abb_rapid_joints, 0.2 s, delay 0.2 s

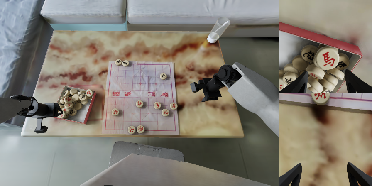R joints -26 -52 50 102 25 -25 80, 468 -225 139, -8 13 -99, 97 23 -4, 67. L joints 30 96 -86 -108 -68 -24 15, 264 532 96, 11 -9 -99, -23 97 -12, 55. Torso joints -485. Base. Head 8 68. Camera 154 66 822, 37 5 -93, 15 -99 0
T_ROB_R: MoveAbsJ [-26.5,-51.8,50.4,102.3,24.5,-24.8,79.9], vmax, fine, tool0;
T_ROB_R: g_MoveTo 67.2;
T_ROB_L: MoveAbsJ [30.4,95.9,-85.8,-107.7,-68.1,-24.4,14.7], vmax, fine, tool0;
T_ROB_L: g_MoveTo 54.8;
Set_torso [-485.0];
Set_base [0.0,0.0,0.0];
Set_head [8.0,68.3];

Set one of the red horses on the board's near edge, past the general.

T_ROB_R: g_MoveTo 68.0;
T_ROB_L: MoveAbsJ [30.2,95.1,-86.1,-106.5,-68.5,-23.9,14.5], vmax, fine, tool0;
